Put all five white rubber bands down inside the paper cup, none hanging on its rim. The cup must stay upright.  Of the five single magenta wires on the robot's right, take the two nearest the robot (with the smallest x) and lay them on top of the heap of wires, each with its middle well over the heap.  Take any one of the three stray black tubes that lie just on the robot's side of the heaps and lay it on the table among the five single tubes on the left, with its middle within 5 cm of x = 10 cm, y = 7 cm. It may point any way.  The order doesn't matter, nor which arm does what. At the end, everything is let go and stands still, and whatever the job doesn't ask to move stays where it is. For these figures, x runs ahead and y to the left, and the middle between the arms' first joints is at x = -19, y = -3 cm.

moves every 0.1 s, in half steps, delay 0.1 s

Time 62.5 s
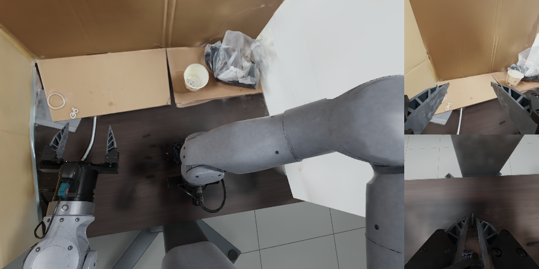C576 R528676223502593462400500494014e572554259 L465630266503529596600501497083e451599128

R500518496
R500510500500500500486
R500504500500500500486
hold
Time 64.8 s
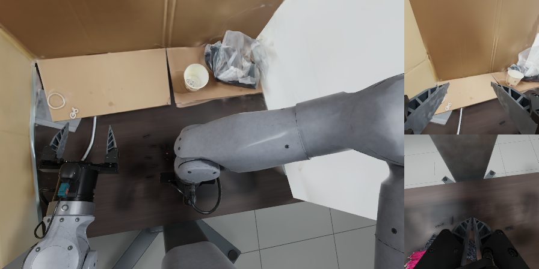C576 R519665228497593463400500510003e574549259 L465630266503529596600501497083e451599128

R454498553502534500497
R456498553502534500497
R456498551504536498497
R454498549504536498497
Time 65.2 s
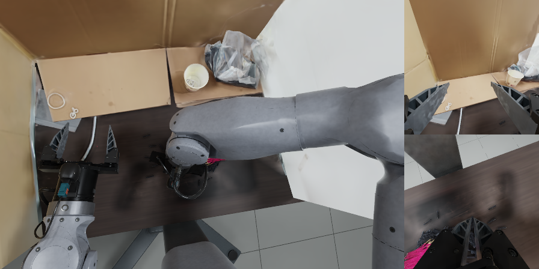C576 R510664238488593466406501535003e574552259 L465630266503529596600501497083e451599128

R454502547502534500497e500526500
R456508547502534500497e500532500
R463524538500522500497
R471534529500510502497
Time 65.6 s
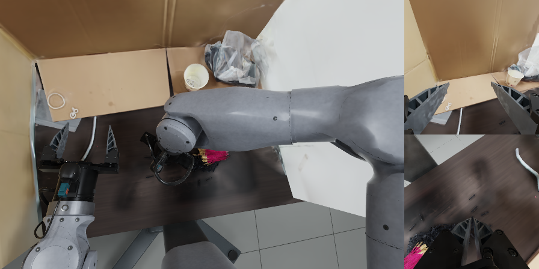C576 R502666248482594471416500554003e573556258 L465630266503529596600501497083e451599128

R478534520
R484530514
R489526509
R493524505
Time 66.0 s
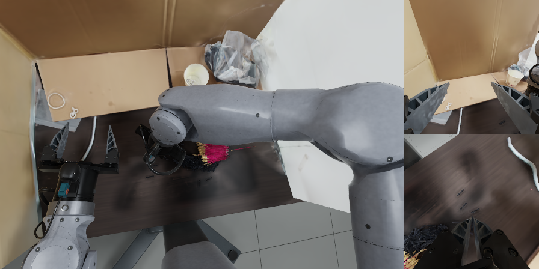C576 R498672251480594471417500556003e569562258 L465630266503529596600501497083e451599128

R495520506
R497518506
R498512502
R498512500
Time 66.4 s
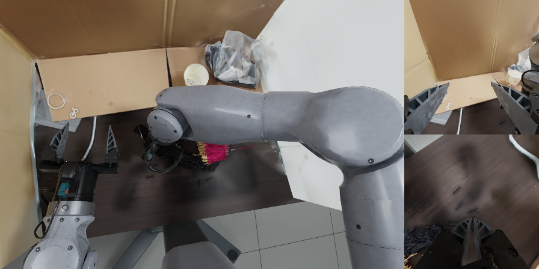C576 R498675252481594471417500556003e567564257 L465630266503529596600501497083e451599128

R500514502
R500516502
R500510502
R500504500
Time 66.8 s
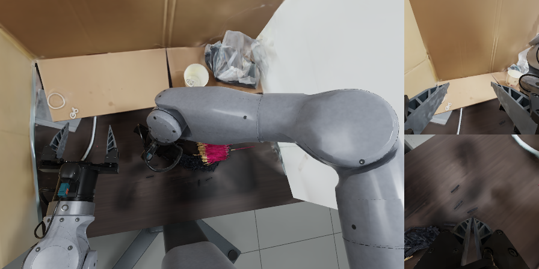C576 R498677252481594471417500555003e567566257 L465630266503529596600501497083e451599128

hold
hold
R500502502500500500514
R500502502500500500508
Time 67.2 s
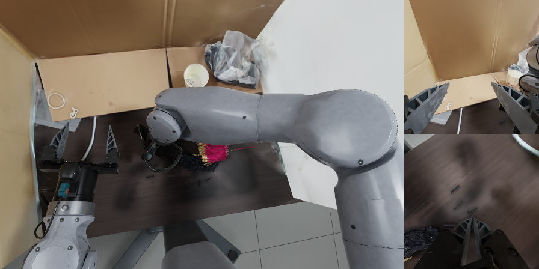C576 R498677252481594471417500555005e566566257 L465630266503529596600501497083e451599128

R500502500500500500505
hold
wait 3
R506472499
R515444496
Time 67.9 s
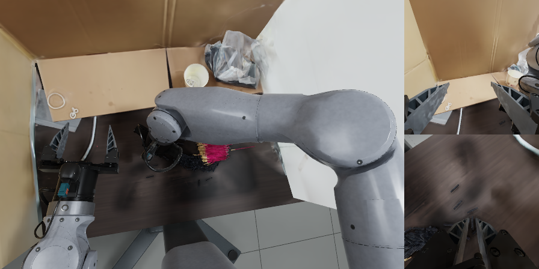C576 R498675251481594471417500555011e568563258 L465630266503529596600501497083e451599128

R527442497511500493538
R537456494519500488538
R546472485526496485525
R556482484530496481506
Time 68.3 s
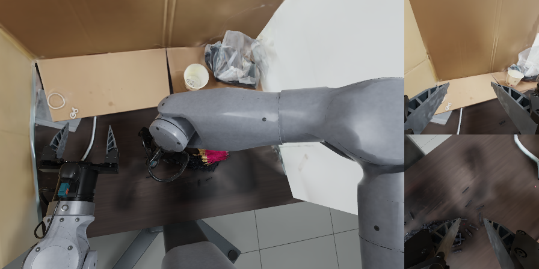C576 R505668250488598483417500555048e571555258 L465630266503529596600501497083e451599129

R559486479533496480500 L487520511492488497460
R557488476533496480500 L471540521487476494460
R558490472530494481500e490486499 L467548528485470492460
R557490474530494481500e484492498 L466552530485470492467
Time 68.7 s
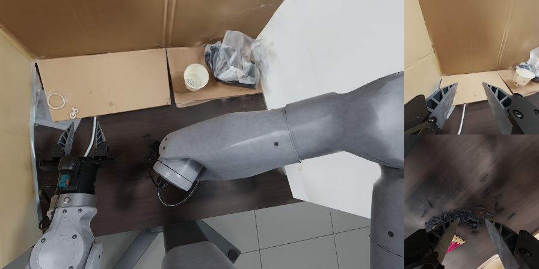C576 R517666246503600507416499554049e569549258 L460637269490537592599499511037e456605133

R557492474529496479500 L468550533485470492479
R557492476529494479500 L468550531483468492492
R557492478530494481500 L468548531483468492500
R559494479531494479500 L468550533485470492500
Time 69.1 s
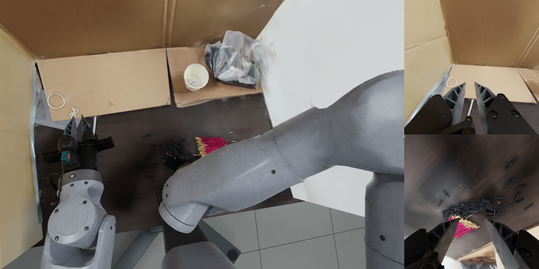C576 R528665241516595526416499554049e562546257 L452648275472549582594497534017e466615143

R561490497527492495500e401438465 L468550533485470492500
R562488503519494510500e489468491 L468552531483470492500
R567490498505498523500 L468550533485470490500
R557494492499502528500 L471544529487472492500
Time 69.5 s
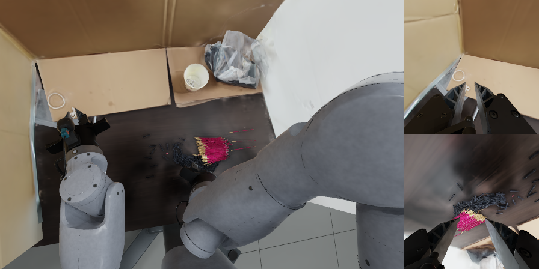C576 R538663241508592538414487549049e554539255 L445659280458560568584498554017e475621157

R545494493498506520500 L480530520491480495500
R539496494496506518500e522476499 L486522517493486495500
R534498498498502522500e509470495 L487520511494488497500
R540494505500500516500 L491516511494490497500
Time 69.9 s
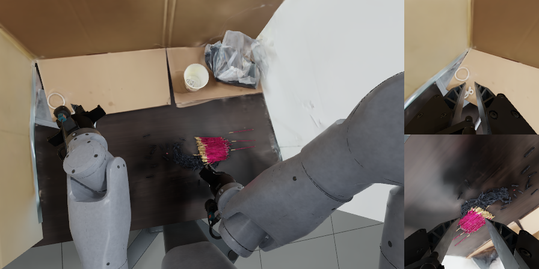C576 R546663240493593537418473551049e565537256 L441664283452565559577499563017e481623167

R530496499499502512500 L493514507496492498500
R522496502499502510500 L495506506
R520498500499502510500e508494499
R520498502499502510500e506494499
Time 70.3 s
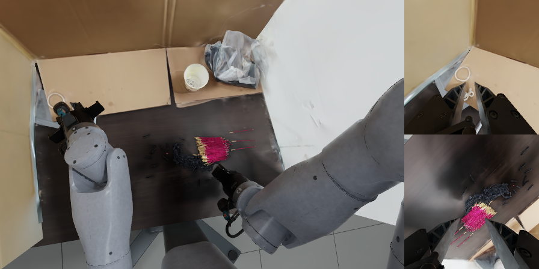C576 R550662240485592536422467552049e569535256 L440665284451567556575500566017e482623170

R518498500499500508500
R516498502501502508500
R514498500499502506500
R508500497
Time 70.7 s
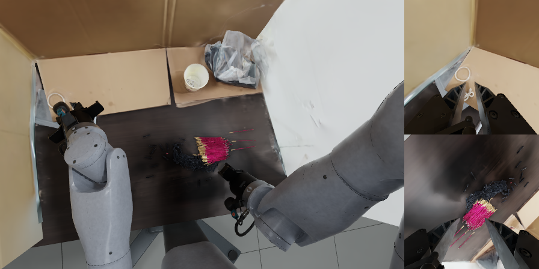C576 R553662240480591536424463553049e571535256 L440666284451567556575500566017e482623170

hold
hold
hold
L488510513
L477518526
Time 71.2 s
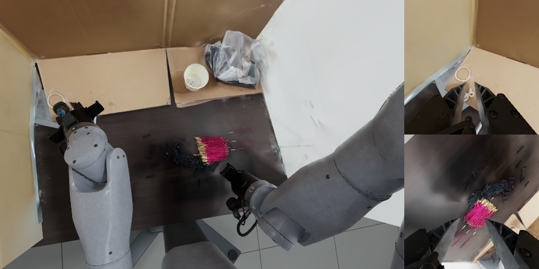C576 R553662240480591535424463553049e571535256 L439667286451567556575499566017e481624173

L468524535
L465524538
L473520527
L482514516
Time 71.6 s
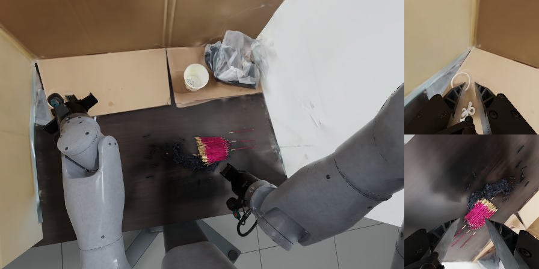C576 R553662240480591535424463553049e571535256 L434671292451567556575499566017e478624178

L491514509
L495514506
L498508504498502500483
L500504502498502500483
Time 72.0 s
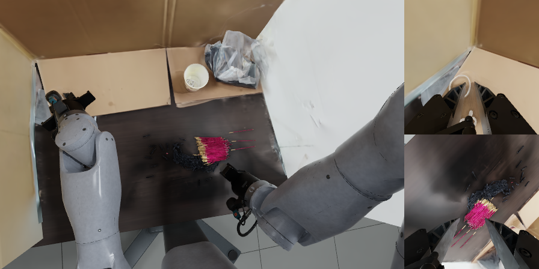C576 R553662240480591535424463553049e571535256 L433673293451567556575500566006e477624179

L502504498500500500495
L500504498
hold
hold
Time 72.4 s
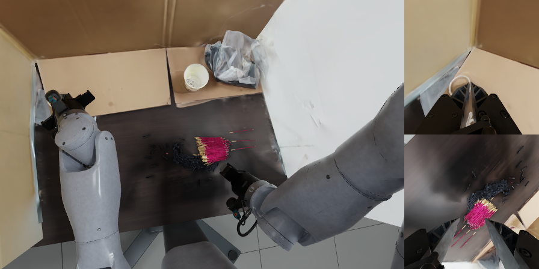C576 R553662240480591535424463553049e571535256 L433673293451566556575499566002e477624179

L508478499
L514452502
L519432508
L519430510
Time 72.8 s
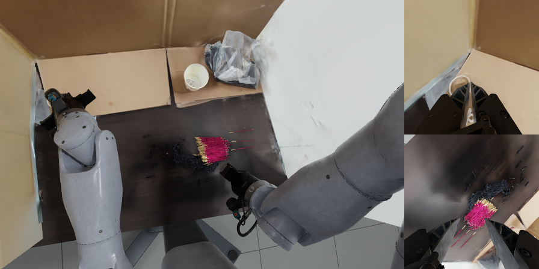C576 R553662240480591535424463553049e571535256 L435667292451567555575501566002e478624180

L511456509
L505480507
L502494502
L500494502
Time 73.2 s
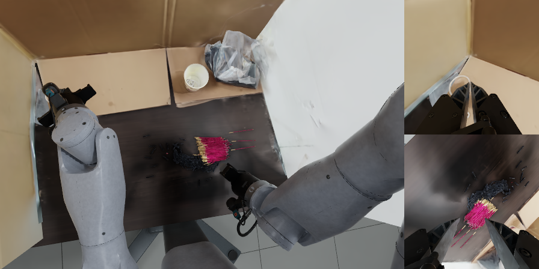C576 R553662240480591535424463553049e571535256 L436661293451567556575500566002e480624180

L500496502
L500496502
L500496502
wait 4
L527494507500500496498
L557488515501502492498
L574486521503502490498
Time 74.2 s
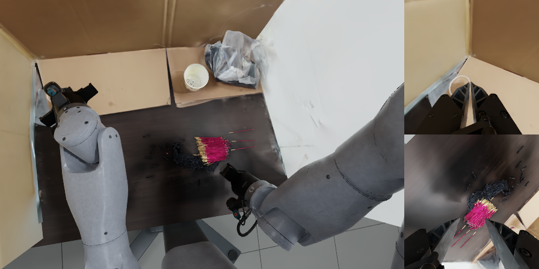C576 R553662240480591535424463553049e571535256 L441660295453568556575498566002e482624181

L572486518503500490498
Re502502500 L545490511e505498507
Re502502500 L515496506e480502502
L519494506500502500498
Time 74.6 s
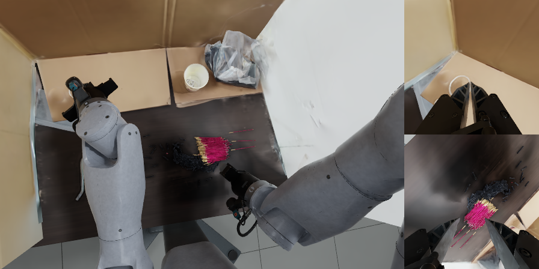C576 R553662240480591535424463553049e571535256 L451658297456569557575493566002e486623183

Re500502500 L523494507e496500504
L545492511501502494498
Re500502500 L525494507e497500506
L545492513503500494498
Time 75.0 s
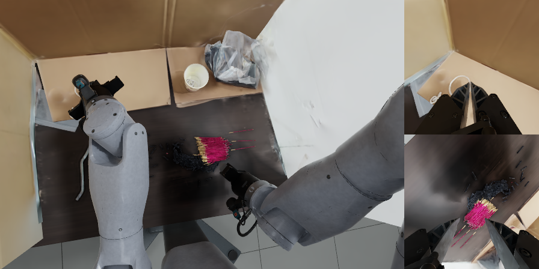C576 R553662240480591535424463553049e572535256 L458657299458570558575490566002e486623184

Re500502500 L525496507e495500506
L543494511501502494498
Re500502500 L522496504e495500507
Re500502500 L516498504e485502504
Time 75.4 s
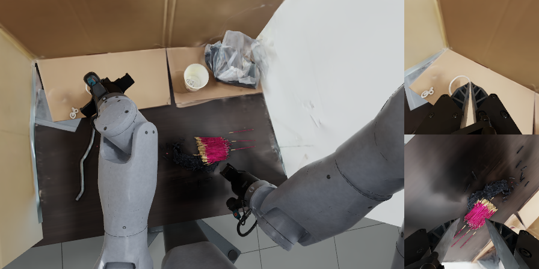C576 R553662240480591535424463553049e572535256 L464655300461571558575488565002e486623186

L527496507500500498498
Re500500500 L525494509e497500510
L545492513501502494498
Re500500500 L525496507e497500508
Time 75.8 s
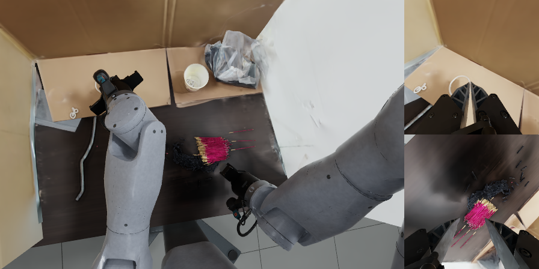C576 R553662240480591535424463553049e572535256 L469654302462571559574486566002e485623187

L543494511502502496498
Re500500500 L523498507e495500507
L543494509501500494498
Re500500500 L525496507e497498512
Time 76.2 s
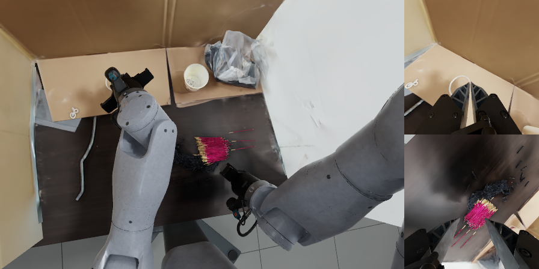C576 R553662240480591535424463553049e572535256 L476653303464572559574483565002e486622189

Re500500500 L517498506e483500510
L525496507500502498498
Re500500500 L525496507e499498510
L541494511500502496498
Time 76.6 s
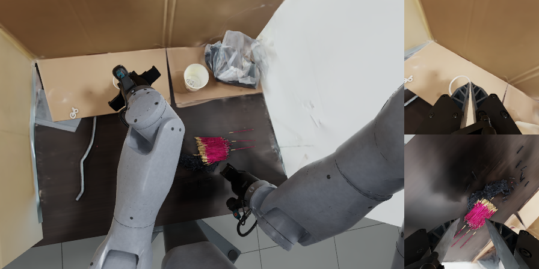C576 R553662240480591535424463553049e572535256 L482652305467573560574480565002e485622192

Re500500500 L521498506e501498512
L543494509502500496498
Re500500500 L528496505e501498512
L547494509501502494498
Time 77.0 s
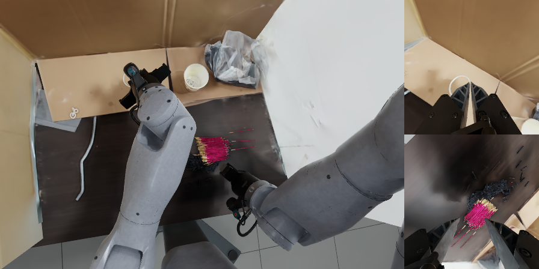C576 R553662240480591535424463553049e572535256 L489651306468573561573478565002e486621194

Re500500500 L525496507e500496514
L541494511501502494498
Re500500500 L523498507e501496512
Re500500500 L514500504e489498511
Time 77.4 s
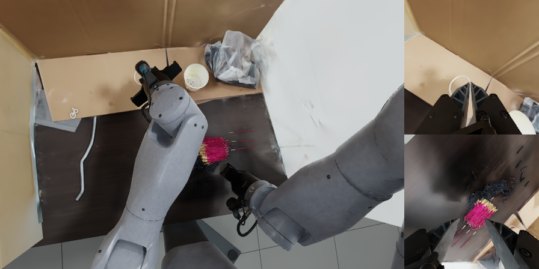C576 R553662240480591535424463553049e572535256 L496649308472573562573474564002e488620197

L526500505494498495498
Re500500500 L526498505494498495498e508492521
L547492511493500489498
Re500500500 L527498507495500493498e508490521
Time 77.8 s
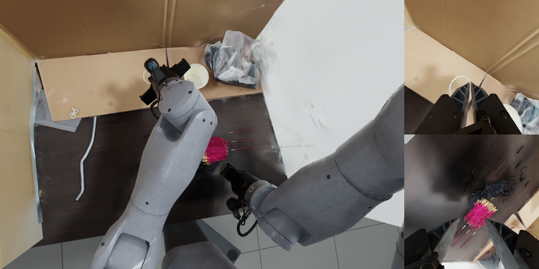C576 R553662240480591535424463553049e572535256 L501649309474577558571474566002e489619200

L541494511495498491498
Re500500500 L524500505496498496498e504492519
L543494509493500489498
Re500500500 L526498505495500493498e506490521
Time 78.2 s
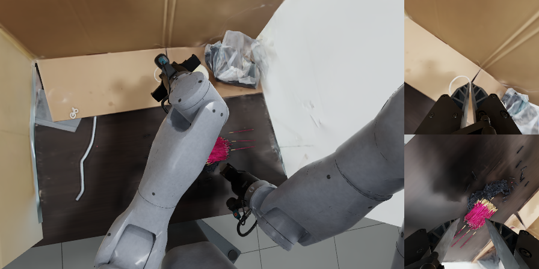C576 R553662240480591535424463553049e572535256 L508649310478581555568472567002e492616205

L543492511493498489498
L553498510489498487498
L541494509495500491498
L532498506495498493498
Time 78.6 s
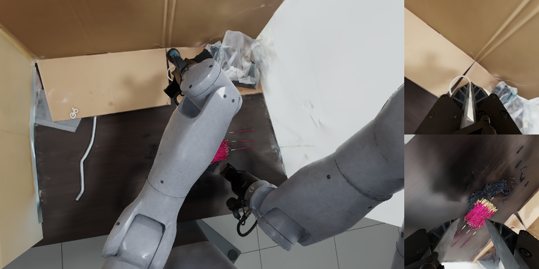C576 R553662240480591535424463553049e572535256 L517647312484584552566470569002e496613210

L536500506493498491498
L541496509493500489498
L532498506495498491498e499484524
L524500505495498493498e491488523
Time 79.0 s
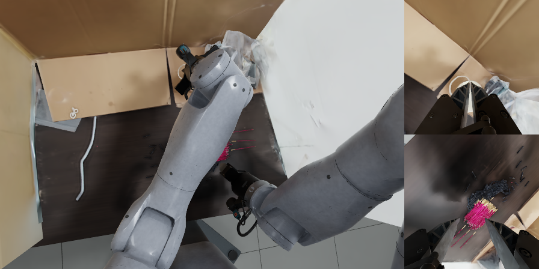C576 R553662240480591535424463553049e572535256 L525647313490588547562469572002e499609213

L511500505
L510500503498500500498
L514500502496500498498
L514500502
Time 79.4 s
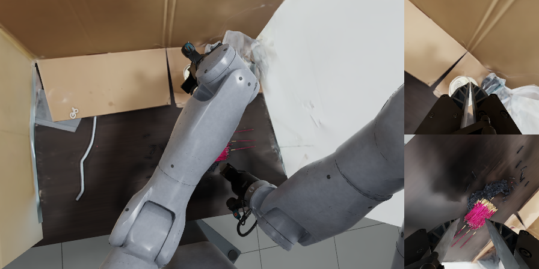C576 R553662240480591535424463553049e572535256 L527646313491589546562469572002e498608216

L514500504496500496498e486492517
L514500502e484492518
L499498506
hold
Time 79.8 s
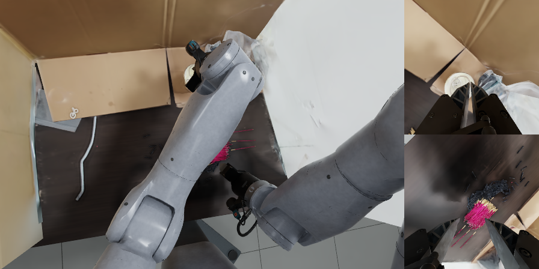C576 R553662240480591535424463553049e572535256 L530646314493589544562469572002e497607218

hold
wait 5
L502520500495498491498
L504538500492496485498
L500548498488496483498
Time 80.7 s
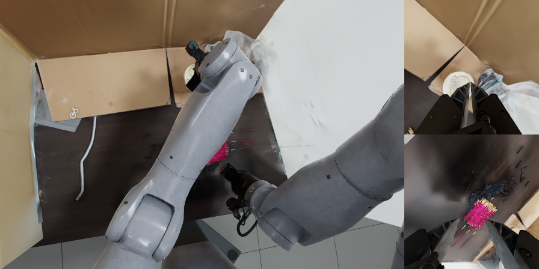C576 R553662240480591535424463553049e572535256 L531650314498591542559468574002e497606219

L500548498488498485498
L496532500491498491498e477498511
L498526500493498491498e474498513
L496524504495498493498
